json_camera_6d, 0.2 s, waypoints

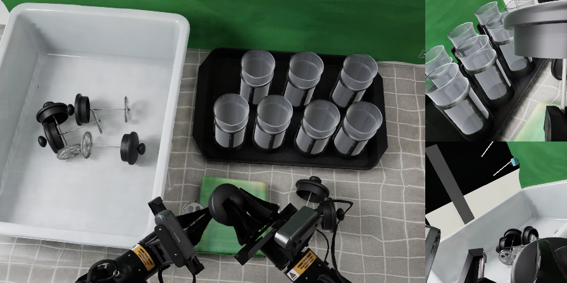R 39 98 804, -69 -68 23, 64 -43 64, 26. L -10 126 867, 74 -48 48, 52 85 5, 4. Camera 1014, 0 -42 -91
{"right": {"position": [0.039, 0.098, 0.804], "rotation": [0.336, -0.593, -0.731, 0.636, -0.429, 0.641], "gripper": 0.026}, "left": {"position": [-0.010, 0.126, 0.867], "rotation": [0.431, -0.213, -0.877, 0.522, 0.852, 0.050], "gripper": 0.004}}

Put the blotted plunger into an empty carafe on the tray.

{"right": {"position": [0.039, 0.098, 0.804], "rotation": [0.336, -0.594, -0.731, 0.636, -0.429, 0.641], "gripper": 0.000}, "left": {"position": [-0.010, 0.126, 0.867], "rotation": [0.431, -0.213, -0.877, 0.523, 0.851, 0.049], "gripper": 0.000}}
